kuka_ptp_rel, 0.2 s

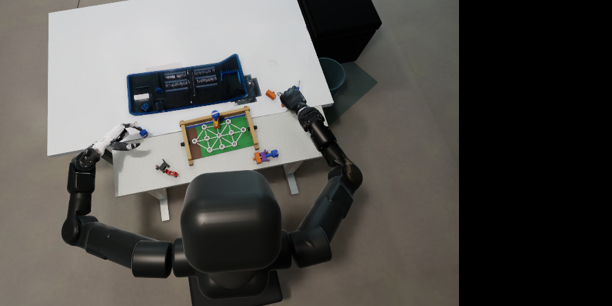R joints -44 -43 33 15 -50 -2 28, 575 -275 107, 26 13 -96, 80 52 29, 65, tips -34 76 169, -36 157 179, -33 94 115, -52 95 113, -70 99 108. L joints -24 61 -14 14 -20 -6 -38, 442 328 159, -1 -87 -50, 99 -7 10, 51, tips 3 83 165, 5 153 179, 14 99 112, 32 102 111, 50 107 111. Camera 25 -5 1151, 31 -2 -95, -8 -100 -1

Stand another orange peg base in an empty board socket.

R: PTP_REL {A1 -2.41, A2 3.64, A3 5.79, A4 3.72, A5 -11.11, A6 2.25, A7 -2.97}
R: GRIP(71.3)
L: PTP_REL {A1 0.21, A2 -0.07, A3 0.12, A4 0.57, A5 0.00, A6 -0.61, A7 -0.24}
L: GRIP(57.1)
